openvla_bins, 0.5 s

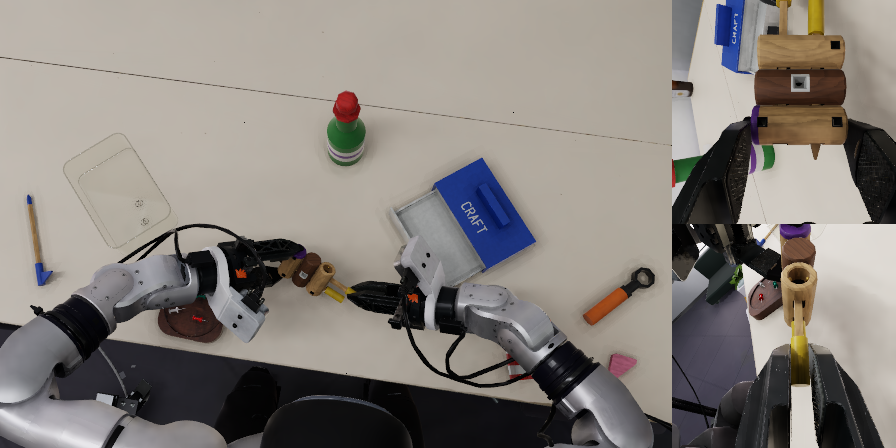R 27 90 890, -92 -9 37, 36 -58 73, 9. L -64 48 893, 81 -10 57, -40 61 68, 50. Camera 970, 0 -25 -97

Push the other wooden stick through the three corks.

127 129 127 128 127 127 0 128 128 128 128 128 128 27
